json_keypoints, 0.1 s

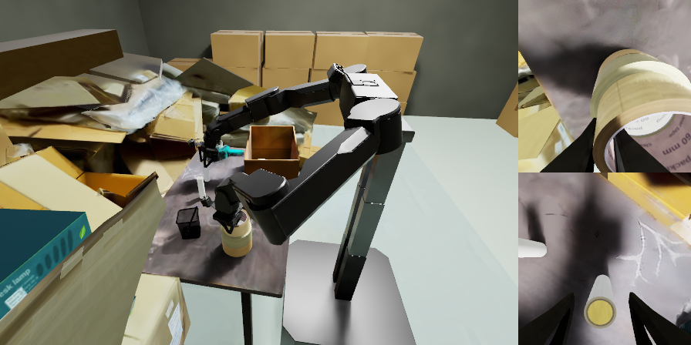R 634 -172 107, 33 25 -91, 58 -81 -1, 56. L 400 257 125, 0 2 -100, -32 -95 -2, 16. Camera 216 869 793, 11 -82 -56, -99 -14 0
{"right": {"points": [595.2, -202.2, 216.0, 612.2, -141.5, 107.1, 656.6, -203.2, 106.2]}, "left": {"points": [399.5, 254.9, 244.7, 394.3, 240.4, 124.4, 405.7, 274.2, 125.1]}}

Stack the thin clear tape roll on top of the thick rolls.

{"right": {"points": [594.3, -202.2, 213.5, 613.5, -145.5, 104.0, 653.5, -200.9, 103.6]}, "left": {"points": [399.7, 255.0, 244.5, 388.3, 221.9, 123.7, 412.2, 293.0, 125.3]}}
